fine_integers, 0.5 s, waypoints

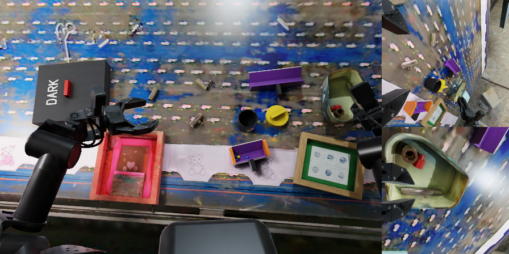R 522 -503 85, 60 -21 -77, 35 -81 48, 27. L 459 200 161, 37 -81 -46, -80 -53 29, 98. Camera 153 -3 1015, 28 9 -95, 4 -100 -8
52233,-50277,8510,25557,6965,7815,2744,45871,20035,16061,20339,-8687,9985,9791

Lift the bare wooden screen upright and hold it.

45630,-46462,10977,26199,14154,5165,2875,45886,20037,16079,20349,-8684,9987,9710
